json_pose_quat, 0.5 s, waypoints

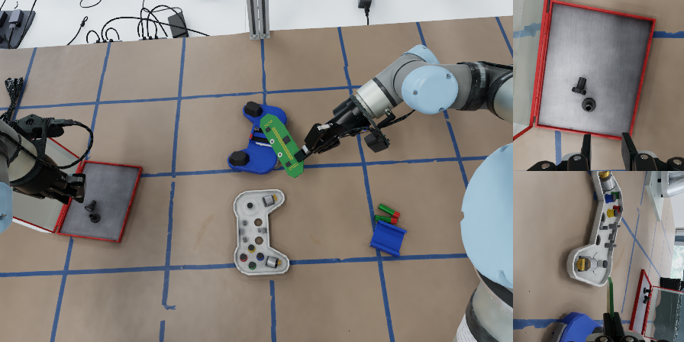R 532 -83 106, -37 78 -50, -21 45 86, 4. L 441 404 152, 0 0 -100, 1 -100 0, 30. Camera 171 -12 823, 42 4 -91, -3 -100 -6
{"right": {"position": [0.532, -0.083, 0.106], "rotation": [0.108, 0.189, -0.846, -0.487], "gripper": 0.004}, "left": {"position": [0.441, 0.404, 0.152], "rotation": [0.000, -1.000, -0.003, 0.001], "gripper": 0.030}}

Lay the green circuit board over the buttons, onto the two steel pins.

{"right": {"position": [0.530, -0.080, 0.106], "rotation": [0.109, 0.189, -0.845, -0.488], "gripper": 0.000}, "left": {"position": [0.542, 0.246, 0.144], "rotation": [-0.086, -0.988, -0.107, -0.076]}}
